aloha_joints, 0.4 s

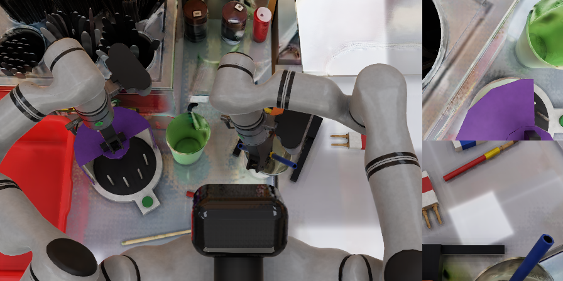R joints 88 100 -139 -68 -95 -98 8, 270 -74 126, -11 -23 -97, -91 42 0, 6. L joints -47 -74 107 101 102 107 -181, 297 231 177, 0 0 -100, -85 -53 0, 12. Camera -62 38 1220, 33 0 -95, -1 -100 0
[-0.827, -1.286, 1.868, 1.765, 1.783, 1.863, -3.158, 0.18, 1.536, 1.754, -2.419, -1.188, -1.665, -1.714, 0.134, 0.09]

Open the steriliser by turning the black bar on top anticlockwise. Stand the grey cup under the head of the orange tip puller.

[-0.829, -1.284, 1.872, 1.764, 1.781, 1.860, -3.166, 0.00, 1.534, 1.753, -2.420, -1.174, -1.665, -1.711, 0.128, 0.34]
